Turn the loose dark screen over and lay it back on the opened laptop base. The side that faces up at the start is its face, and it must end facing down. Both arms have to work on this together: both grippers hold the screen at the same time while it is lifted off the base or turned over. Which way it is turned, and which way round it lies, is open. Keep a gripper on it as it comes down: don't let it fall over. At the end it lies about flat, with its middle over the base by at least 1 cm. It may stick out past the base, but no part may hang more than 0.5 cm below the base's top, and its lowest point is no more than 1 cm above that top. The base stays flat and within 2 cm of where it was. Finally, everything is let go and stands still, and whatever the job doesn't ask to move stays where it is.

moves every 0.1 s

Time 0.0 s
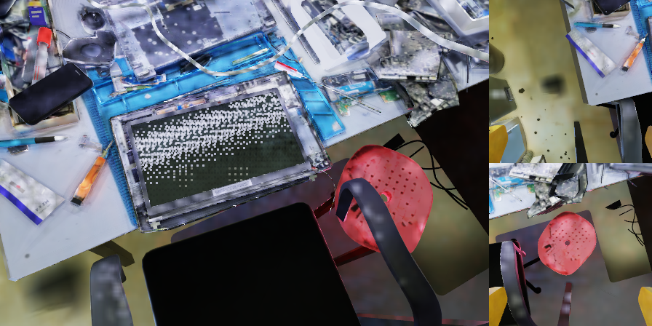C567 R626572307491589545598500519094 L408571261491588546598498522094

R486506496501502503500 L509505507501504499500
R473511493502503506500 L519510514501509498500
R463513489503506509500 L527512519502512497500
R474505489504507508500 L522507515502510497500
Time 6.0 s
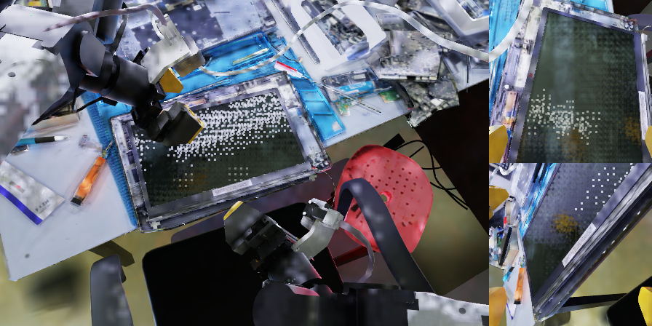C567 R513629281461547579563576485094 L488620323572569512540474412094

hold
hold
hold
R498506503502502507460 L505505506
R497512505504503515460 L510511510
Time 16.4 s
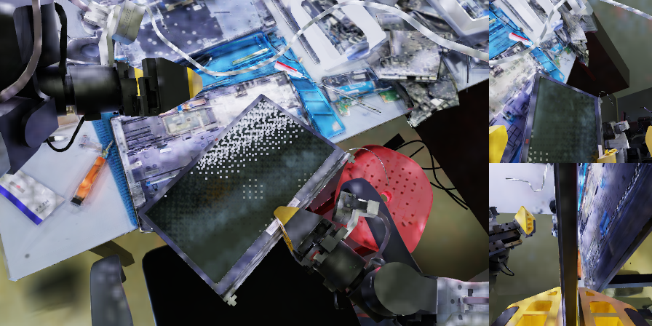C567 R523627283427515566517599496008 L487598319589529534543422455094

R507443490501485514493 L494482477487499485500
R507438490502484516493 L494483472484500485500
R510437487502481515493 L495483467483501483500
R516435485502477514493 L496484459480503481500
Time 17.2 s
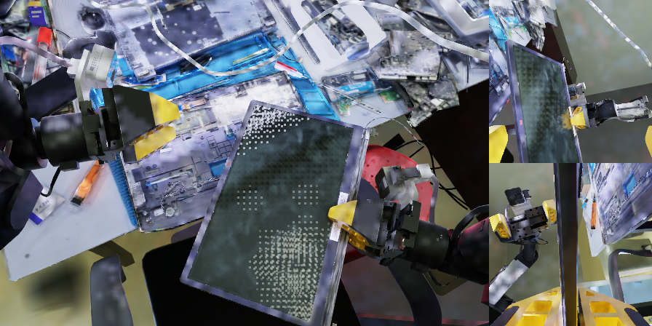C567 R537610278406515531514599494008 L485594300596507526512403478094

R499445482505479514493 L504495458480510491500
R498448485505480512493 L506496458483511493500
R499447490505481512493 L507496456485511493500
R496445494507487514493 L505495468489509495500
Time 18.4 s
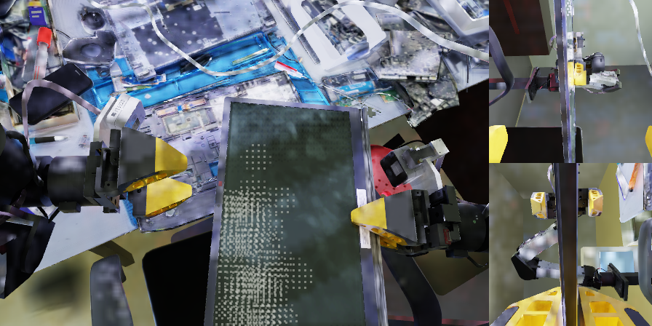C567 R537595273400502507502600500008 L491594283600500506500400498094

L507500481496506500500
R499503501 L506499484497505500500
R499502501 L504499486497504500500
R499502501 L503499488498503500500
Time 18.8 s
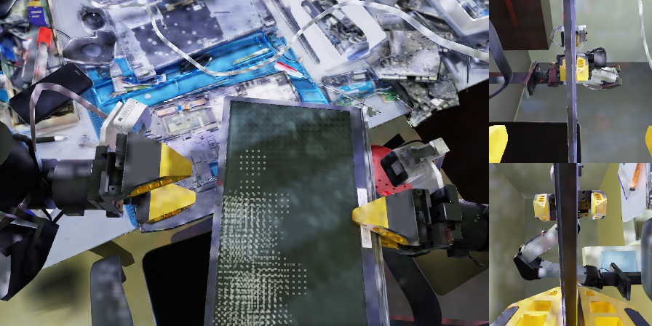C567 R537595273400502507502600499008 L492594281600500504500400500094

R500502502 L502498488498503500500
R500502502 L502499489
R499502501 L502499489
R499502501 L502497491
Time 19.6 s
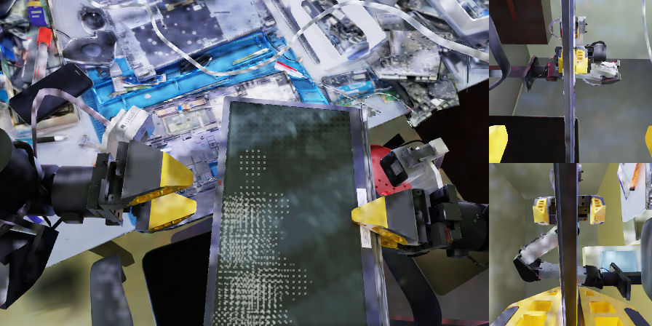C567 R537595273400502507502600499008 L492594278600500501500400502094

hold
hold
hold
hold
L515500499501502500460
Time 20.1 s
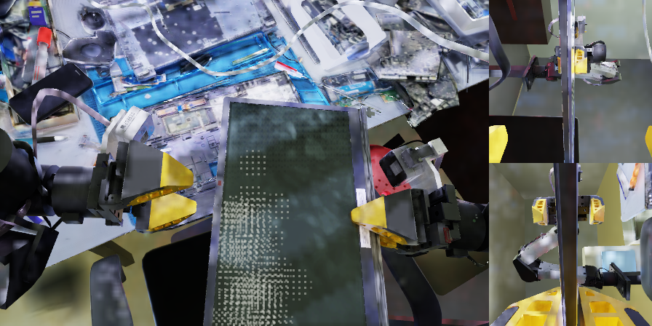C567 R537595273400502507502600499008 L492594278600500501500400502094

L530500498501505500460
L533499500501505500480
L532500507501503500474
L531503511500501500475
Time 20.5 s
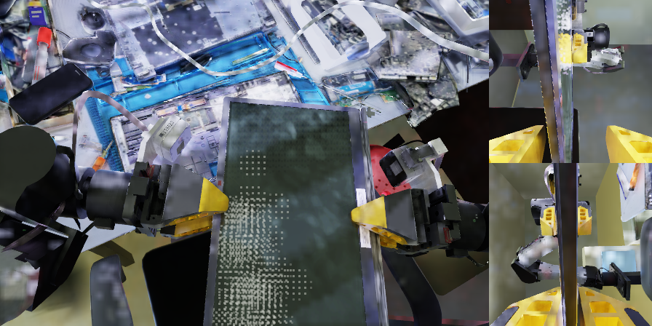C567 R537595273400502507502600499008 L503593274600500490500400501035

L522504512500499500460
L512503513500497500471
R500503500 L505500514501496500492
R500504500 L505500514500496500493
R500504500 L505500514500496500493
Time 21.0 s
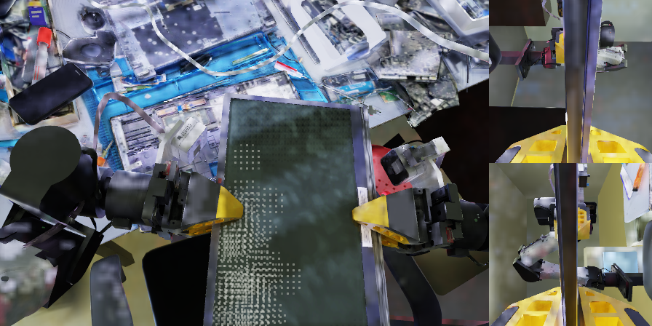C567 R537594274400501508501600500008 L506594273599500489500400502008

R500503500 L505500514500496500493
R500503499513500497493 L504500513514496498493
R499503498526500497493 L504500511526496497493
R499502497546500495493 L503500509546496495493
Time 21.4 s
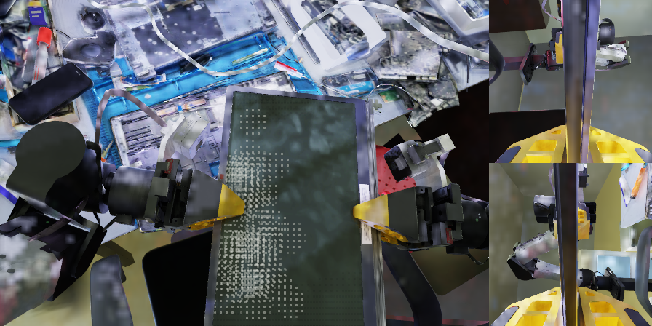C567 R538594275400501508502600507008 L507594275599500488499400493008

R499502497560500494493 L503498509560496494493
R499502497572500493493 L503497508572496493493
R498502497579499493493 L502495507579497492493
R498502497583499492493 L502494507583497492493
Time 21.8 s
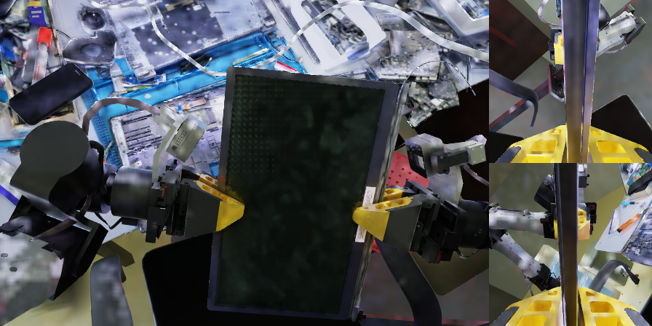C567 R538594275400501509507571570008 L507595275599501489493428431008

R498502497585500492493 L502493506585498491493
R499502497586500492493 L502492505586498491493
R499502497587500492493 L502491503586499492493
R499502497587500492493 L502490502587500492493
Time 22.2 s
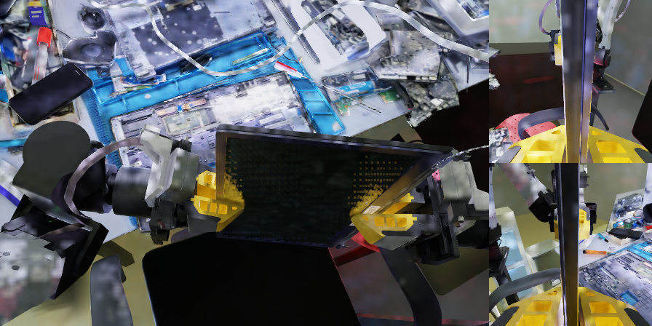C567 R538594275400501508508498600008 L507596276600501491491501400008

R499502497587500492493 L502489500587501492493
R499503497586500492493 L502490499586501492493
R499503497585500492493 L501490497585502493493
R498503497580500493493 L501492496580503494493
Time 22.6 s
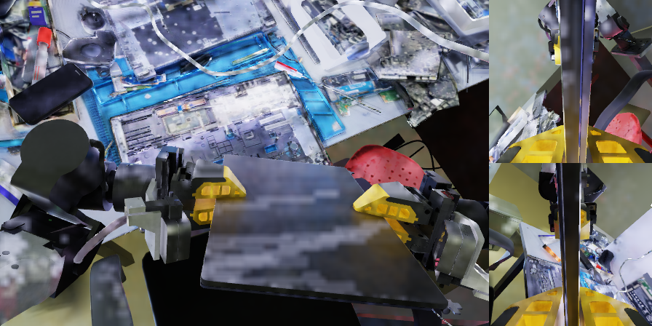C567 R538593275400501508504425566008 L507595277600501494495575434008

R498503497575501493493 L501493494576503494493
R498503497562501494493 L501495493562503495493
R499504497550500495493 L501497492549503497493
R499504498532500497493 L501498491531504498522
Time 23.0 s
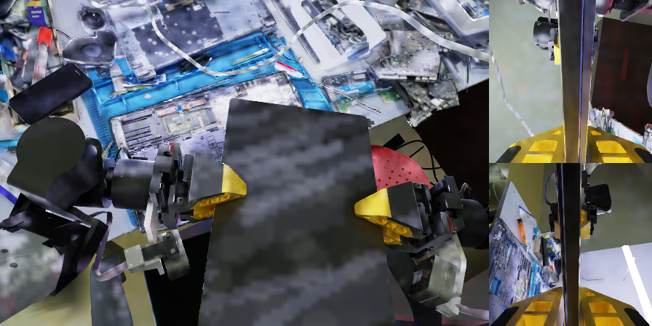C567 R538593275400501508500401512008 L507594278600501494498599487011

R499504497518500498493 L501499491518504499522
R499503497508500499493 L501499491509504500515
R500501497504500500493 L498499494505503500500
R500500497 L498498494503502500500
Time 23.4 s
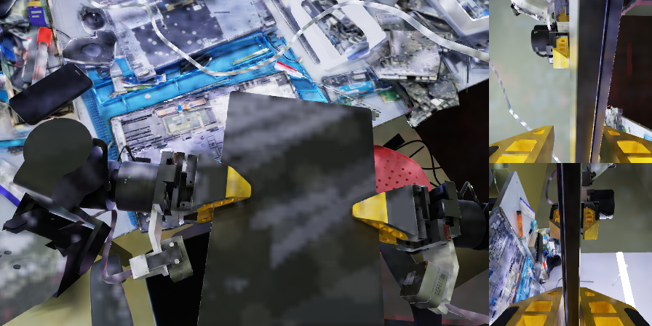C567 R537594274400502508498400501008 L508595277600501493498600497028

R500500497 L498497494502502499500
R500500498 L483497496501500500528
L468497498500497500528
L467499498499497500513
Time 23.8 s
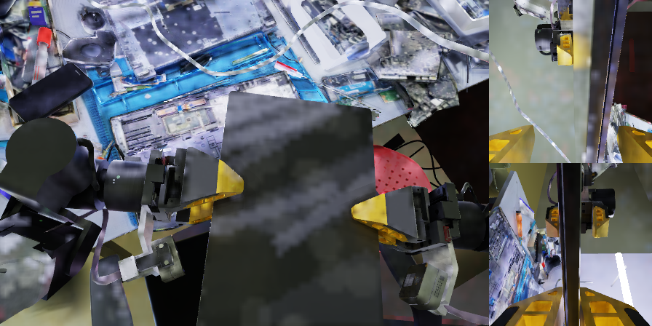C567 R537594274400502508498400500008 L504593277600501495499600500056

L463499500499494500500
R501502499 L461498500498493500500
R501502499 L466497499498494500500
R496508502499507499493 L471485499498493500500
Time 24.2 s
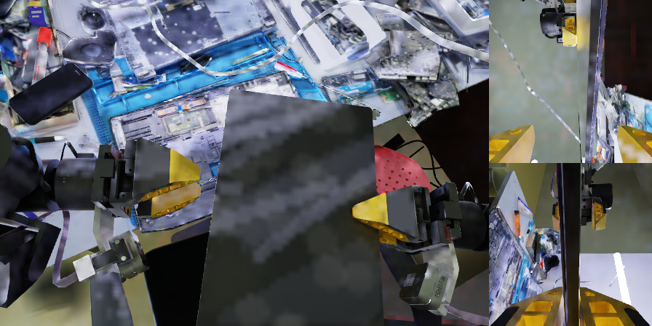C567 R537593274400501508499400500008 L494591280600500503499600502056

R491514505499515499493 L475477499496493500500
R491515507499515499493 L479479499497493500500
R491518515498520498493 L485474500498493500500
R490518519498524498493 L490471502497493500500
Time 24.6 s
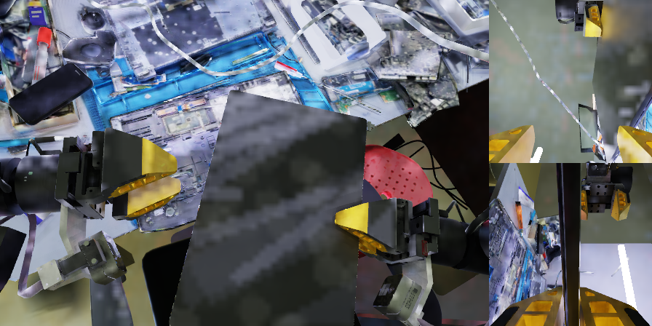C567 R533597273402502518498400500008 L489584279600501509499600499056

R492514518499521499493 L492471503500493500500
R489514520499523500493 L493477505503494500500
R485511522500526501493 L494490506501496500500
R479512523500529501493 L494497507500497500500
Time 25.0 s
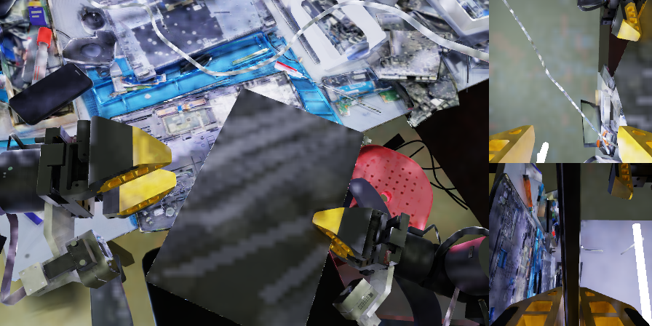C567 R528607275408506539494400501008 L488577278599501512499600499056

R477509525501531502493 L494498506
R478506528502533504493 L494499506
R480506528502533505493 L495499506
R482511527501533504493 L496499504
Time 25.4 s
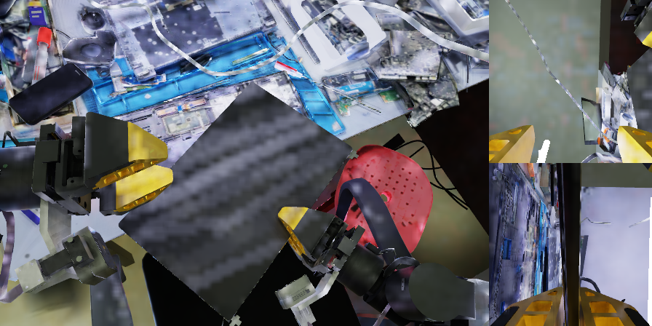C567 R520613279420506559493400500008 L487577279599501513499600499056

R484516525501533504493 L498500503
R486521522500533504493 L499501502
R488524520500532503493
R492528517500532503493
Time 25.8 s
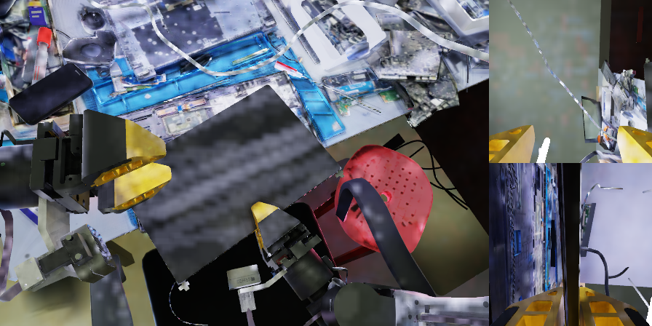C567 R512624284443504582493400500008 L487576280599501514499600499056

R496529515500530503493
R500521512500524503493
R503518509500516503493
R503515507500509503493
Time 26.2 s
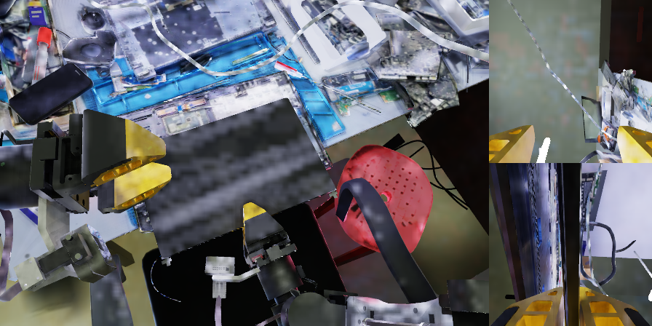C567 R511633287461502592495400500008 L487576280599501514499600499056

R500515505500505503493
R498516504
R497514503
R496510503
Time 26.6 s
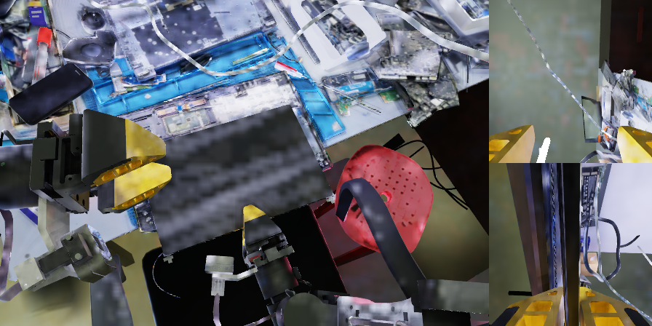C567 R511638287463502593495400500008 L487576280599501514499600499056

R496508503
R496507503
R496508503
R496510503
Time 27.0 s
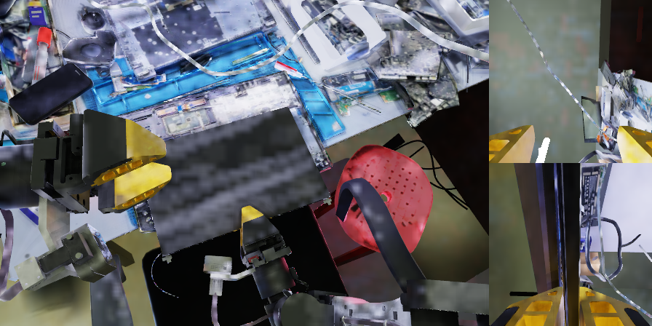C567 R511640287463501593497400500008 L487577280599501514499600499056

R497508503
R498507503
R499506503
R499506502
R499506502
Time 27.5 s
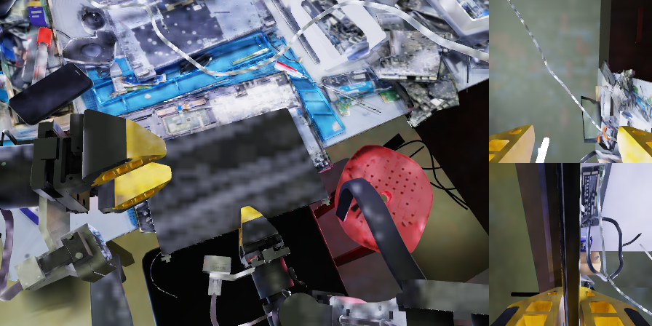C567 R510640287464501593498400500008 L487577280599501514499600499056

R498506502
R499505502
R500504502
R500504502
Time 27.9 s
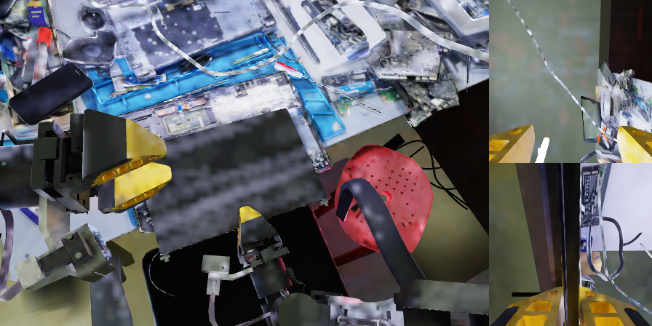C567 R510641287464501593499400500008 L487577280599501514499600499056

R500504502
R500503501
R501503501
R501503500
R501503500
R501503500
R501503500
R501503500
R501503500
R501503500
R501503500
R501502500500500498526
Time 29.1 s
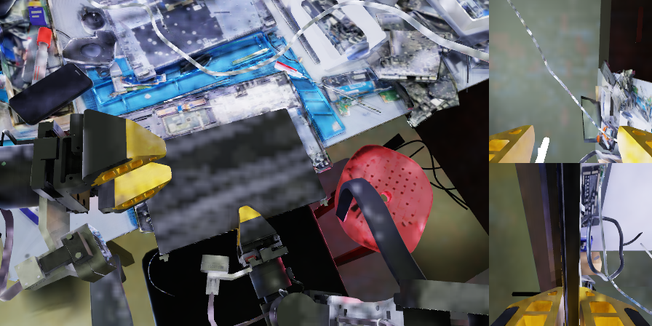C567 R510641288464501593498400500012 L487577280599501514499600499056

R501502500500500498526
R501500500500500500518
hold
hold
hold
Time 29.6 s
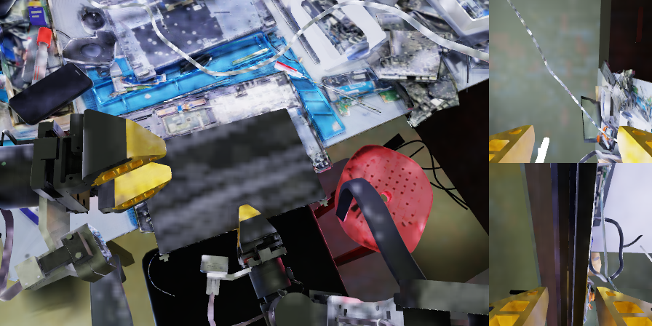C567 R510641288464502593495400500033 L487577280599501514499600499056

R503499495499500501524
R506498490498499501524
R512496481497498501512
R514492472497497501500
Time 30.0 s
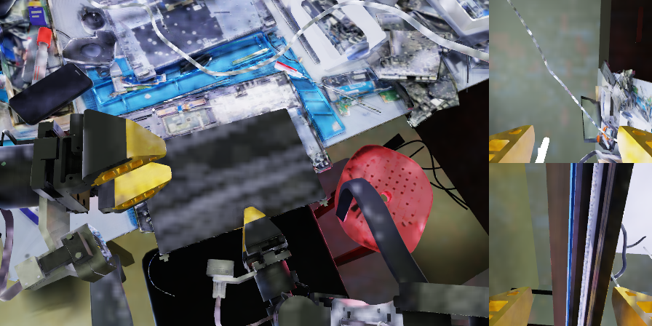C567 R513645285463505593492400502056 L487577280599501514499600499056

R510483471497497503500
R508478475497498505500
R508479482498499506500
R509483485498500505500
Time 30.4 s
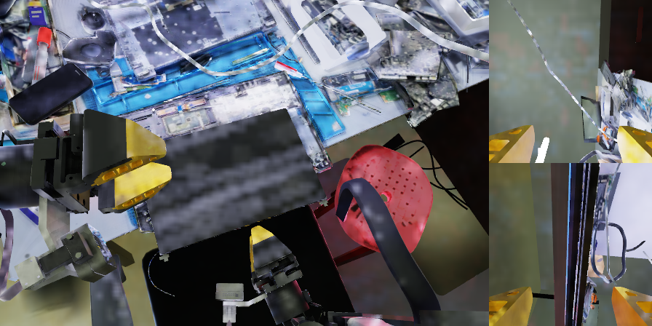C567 R515643277459507591491400503056 L487577280599501514499600499056

R508486487498500504500
R506485488498500504500
R505484489498500504500
R506484489499500504500
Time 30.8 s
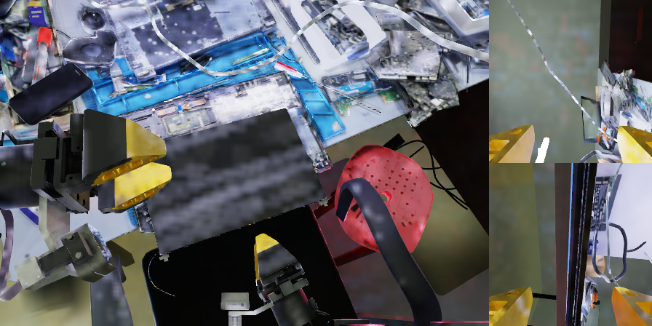C567 R517642274458508591490401505056 L487577280599501514499600499056

R506485489499500504500
R505485490499500504500
R504485493499501505500
R503485496499501504500
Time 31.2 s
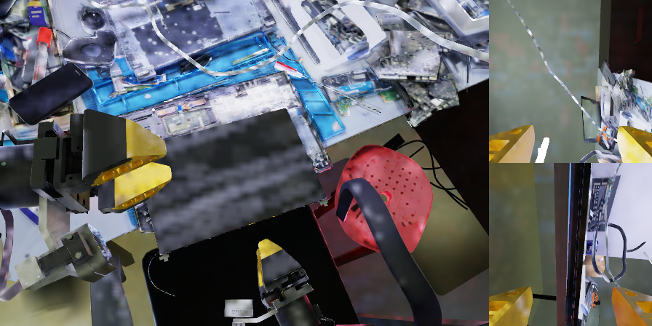C567 R518642272458508590491401505056 L487577280599501514499600499056

R502487497499501504500
R502487497499501504500
R502487497499501504500
R502487497500501503500
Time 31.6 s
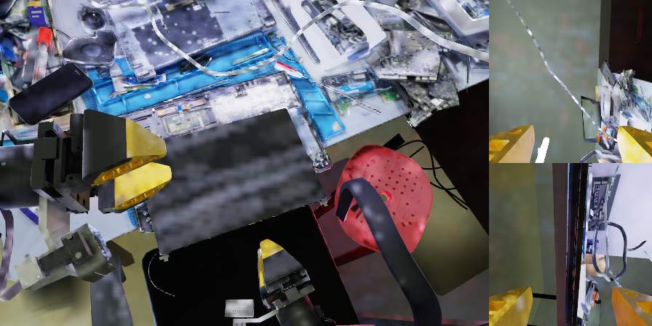C567 R518641272458508590492400506056 L487577280599501514499600499056

R501489498500500503500
R501494498
R501498499
hold
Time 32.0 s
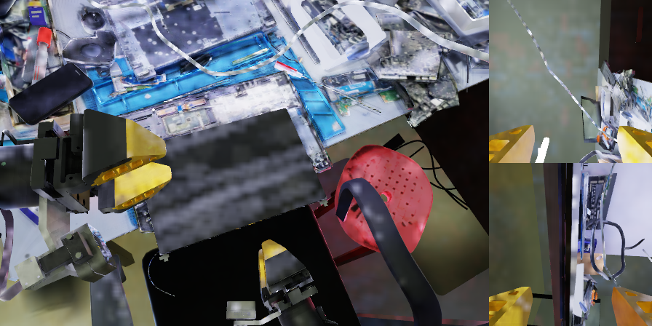C567 R518639272458508590493400506056 L487577280599501514499600499056

hold
hold
hold
hold
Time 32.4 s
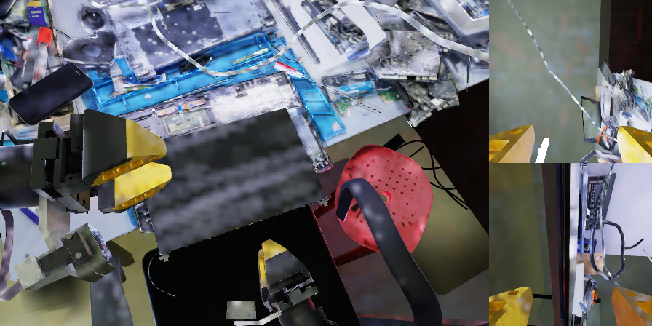C567 R518639272458508590494400506056 L487577280599501514499600499056

hold
hold
hold
hold
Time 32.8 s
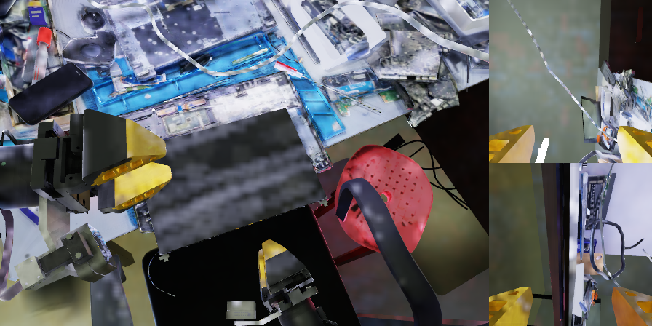C567 R518638272458508590494400506057 L487577280599501514499600499056

hold
hold
hold
hold
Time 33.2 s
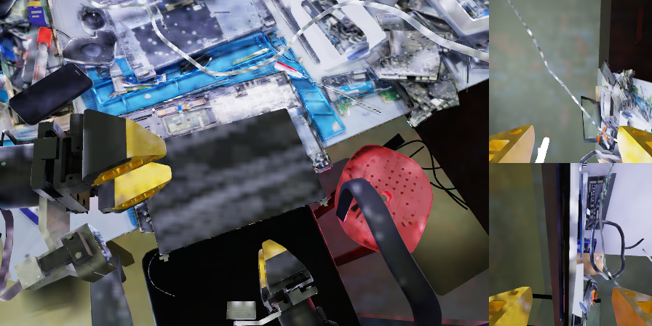C567 R518638272458508590494400506057 L487577280599501514499600499056

hold
hold
hold
hold
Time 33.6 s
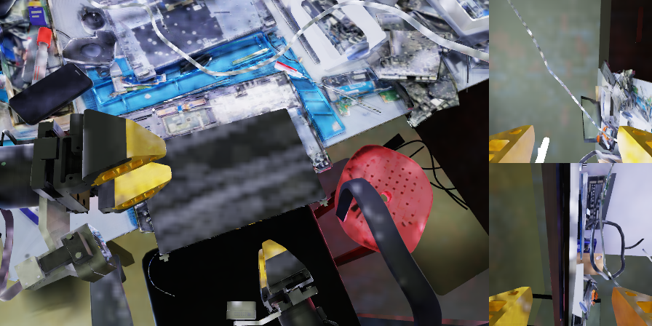C567 R518638272458508590494400506057 L487577280599501514499600499056

done
